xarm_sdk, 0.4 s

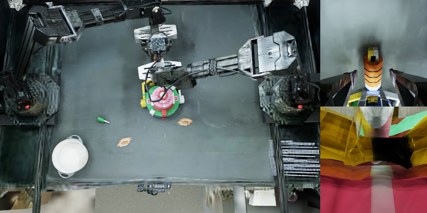R 122 0 32, 51 4 -86, -10 99 -1, 24. L 181 5 42, -25 -7 -97, 10 -99 5, 53. Camera -264 -1 990, 24 0 -97, -1 -100 0
right.set_servo_cartesian([122.1, 0.0, 32.0, -179.3, 30.9, -173.8])
right.set_gripper_position(309)
left.set_servo_cartesian([180.5, 5.5, 42.1, 177.1, 14.7, 5.2])
left.set_gripper_position(677)

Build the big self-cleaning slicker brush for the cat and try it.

right.set_servo_cartesian([124.2, -1.0, 27.1, -178.8, 30.0, -173.0])
right.set_gripper_position(0)
left.set_servo_cartesian([205.1, 14.3, 62.9, 177.0, 14.0, 6.3])
left.set_gripper_position(687)
